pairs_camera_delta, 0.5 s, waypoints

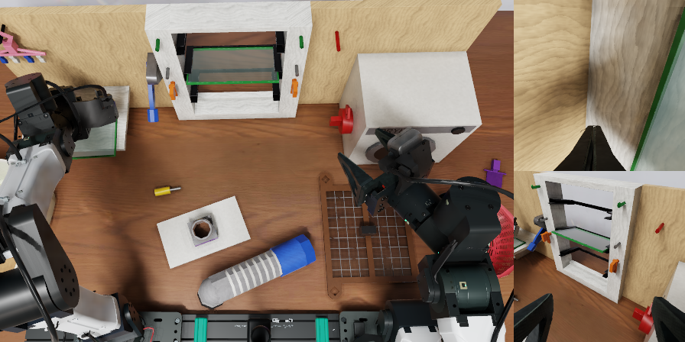R 161 -35 661, -54 -70 46, 83 -52 18, 68. L -370 -142 877, -14 -48 87, 12 86 50, 1. Camera 914, 0 -33 -94

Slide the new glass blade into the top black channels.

R: position x=+0 y=+0 z=+0 rotation rx=+0.1 ry=+0.0 rz=+0.0 grip=-1 | L: position x=+0 y=+2 z=+4 rotation rx=-0.9 ry=+0.0 rz=+0.0 grip=+1
